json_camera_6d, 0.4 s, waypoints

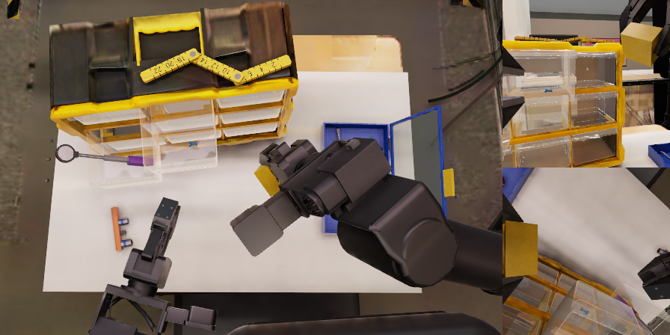R 42 7 685, -28 -2 96, -57 -80 -19, 46. L -135 70 722, 27 -91 31, -4 31 95, 21. Camera 975, 0 -18 -98
{"right": {"position": [0.042, 0.007, 0.685], "rotation": [-0.770, 0.602, -0.212, -0.572, -0.798, -0.190], "gripper": 0.046}, "left": {"position": [-0.135, 0.070, 0.722], "rotation": [0.962, 0.270, -0.047, -0.042, 0.314, 0.948], "gripper": 0.021}}

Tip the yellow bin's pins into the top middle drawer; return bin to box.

{"right": {"position": [-0.038, -0.027, 0.626], "rotation": [-0.823, 0.322, -0.467, -0.317, -0.944, -0.092], "gripper": 0.035}, "left": {"position": [-0.134, 0.071, 0.722], "rotation": [0.962, 0.270, -0.047, -0.042, 0.314, 0.948], "gripper": 0.022}}
